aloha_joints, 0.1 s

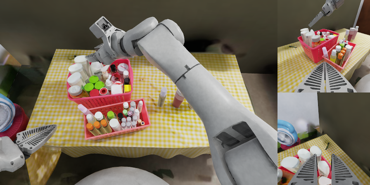R joints 4 -20 -47 -68 29 -44 30, 741 46 218, 48 61 -63, 79 -62 0, 47. L joints 79 32 -16 -130 -14 38 -43, 460 183 162, 62 -58 -53, -68 -73 0, 0. Base. Camera 273 -110 716, 48 -3 -88, -8 -100 -1
[1.377, 0.560, -0.284, -2.265, -0.253, 0.665, -0.759, 0.00, 0.064, -0.356, -0.820, -1.181, 0.498, -0.774, 0.532, 0.39, 0.000, 0.000, 0.000]

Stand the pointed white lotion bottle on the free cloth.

[1.377, 0.560, -0.284, -2.265, -0.253, 0.665, -0.759, 0.00, 0.052, -0.341, -0.833, -1.130, 0.484, -0.723, 0.534, 0.41, 0.000, 0.000, 0.000]
